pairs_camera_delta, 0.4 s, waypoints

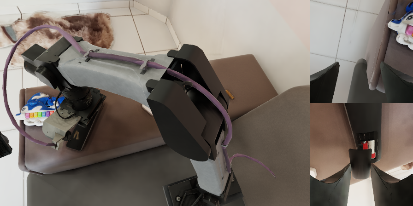R -185 7 558, -15 45 88, -91 -42 6, 31. L -416 104 463, -45 -29 84, 87 -37 34, 67. Camera 586, 16 -44 -89

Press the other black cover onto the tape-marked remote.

R: position x=-14 y=+4 z=-3 rotation rx=+0.8 ry=-5.5 rz=-7.8 grip=-31 | L: position x=+0 y=-3 z=-2 rotation rx=+0.6 ry=-0.3 rz=+0.2 grip=+1
